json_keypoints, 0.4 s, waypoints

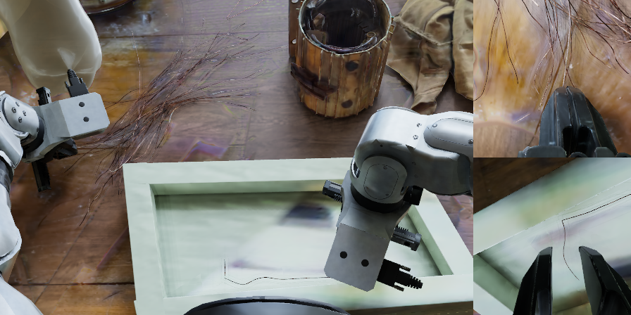R 221 -82 89, -17 5 -98, 35 94 -1, 21. L 376 279 29, 31 -14 -94, -91 -32 -25, 0. Camera -3 -1 712, 47 8 -88, 4 -100 -6
{"right": {"points": [241.0, -88.3, 207.5, 213.6, -101.5, 89.6, 228.0, -62.8, 89.2]}, "left": {"points": [339.2, 296.4, 141.8, 366.9, 275.9, 26.4, 385.2, 282.3, 31.4]}}

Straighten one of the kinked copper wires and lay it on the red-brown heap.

{"right": {"points": [241.3, -88.0, 207.5, 213.3, -101.7, 89.7, 228.3, -62.5, 89.0]}, "left": {"points": [339.2, 297.9, 141.8, 357.1, 273.1, 23.9, 395.6, 286.2, 34.4]}}
